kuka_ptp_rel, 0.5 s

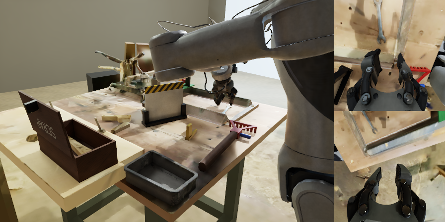R joints -115 62 73 -81 -23 -57 -31, 439 -394 199, 12 40 -91, 96 -28 0, 33. L joints 8 -69 0 -103 16 4 -56, 338 -94 81, 9 -48 -87, -98 -21 2, 36. Camera -155 789 427, 64 -67 -37, -73 -69 0

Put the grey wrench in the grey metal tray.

R: GRIP(34.4)
L: PTP_REL {A1 -3.78, A2 -18.91, A3 0.63, A4 22.21, A5 -4.00, A6 -0.98, A7 -9.39}
L: GRIP(35.6)
